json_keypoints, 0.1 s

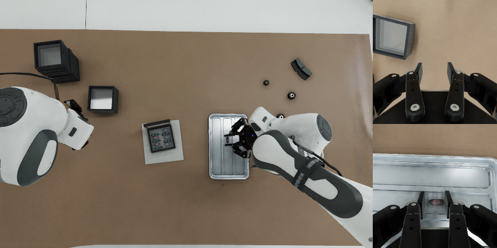R 500 -170 19, -3 53 -85, 100 4 -1, 31. L 526 297 151, 3 1 -100, -97 -23 -3, 44. Camera 427 7 886, 15 -3 -99, 0 -100 3
{"right": {"points": [503.4, -234.1, 121.0, 474.9, -171.4, 19.5, 525.7, -169.6, 19.1]}, "left": {"points": [522.3, 296.4, 270.9, 495.0, 289.9, 149.9, 557.6, 304.6, 152.1]}}

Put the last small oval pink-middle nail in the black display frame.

{"right": {"points": [506.0, -232.6, 118.0, 478.0, -170.2, 16.2, 528.6, -168.4, 16.0]}, "left": {"points": [522.3, 296.2, 270.7, 495.3, 289.8, 149.7, 557.6, 304.5, 151.9]}}
